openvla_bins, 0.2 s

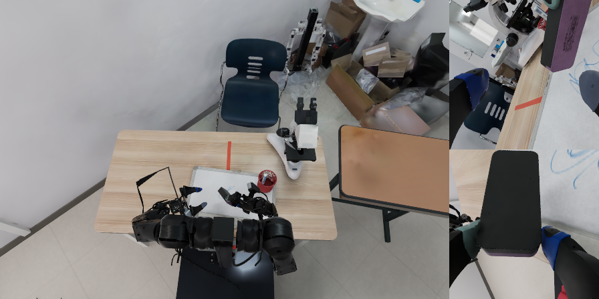R 31 236 1211, -67 -1 74, 64 49 59, 49. L -97 217 1206, 94 -31 13, 22 86 47, 79. Camera 1316, 0 -49 -87

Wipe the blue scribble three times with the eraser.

116 119 117 97 98 143 15 130 128 128 128 128 128 205
